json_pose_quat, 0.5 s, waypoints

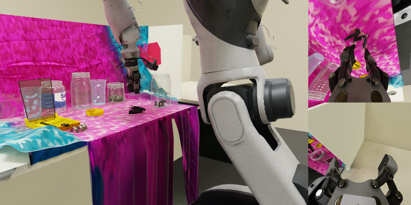R 351 -452 340, 89 37 -28, 37 -93 -3, 121. L 340 104 103, -5 -15 -99, -86 51 -4, 24. Camera -429 1017 274, 58 -79 -19, -81 -59 0
{"right": {"position": [0.351, -0.452, 0.340], "rotation": [0.126, -0.786, -0.142, -0.588], "gripper": 0.121}, "left": {"position": [0.340, 0.104, 0.103], "rotation": [0.058, 0.494, -0.866, 0.054], "gripper": 0.024}}

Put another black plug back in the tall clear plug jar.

{"left": {"position": [0.338, 0.136, 0.065], "rotation": [-0.001, 0.433, -0.901, -0.001], "gripper": 0.029}}
